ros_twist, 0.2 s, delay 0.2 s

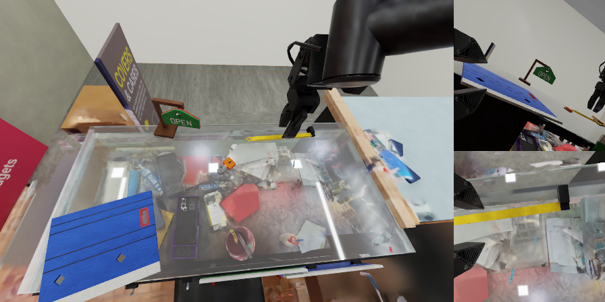R 477 -222 237, -4 -2 -100, -100 9 4, 45. L 28 374 200, 94 -34 0, -17 -47 -87, 35. Camera 164 26 656, 50 -10 -86, -8 -99 7

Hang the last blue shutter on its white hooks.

right_twist: {linear: {x: 0.030, y: 0.008, z: -0.005}, angular: {x: 0.00, y: -0.09, z: 0.25}}
right_gripper: {position: 0.045}
left_twist: {linear: {x: 0.000, y: 0.000, z: 0.000}, angular: {x: 0.00, y: 0.00, z: 0.00}}
left_gripper: {position: 0.036}
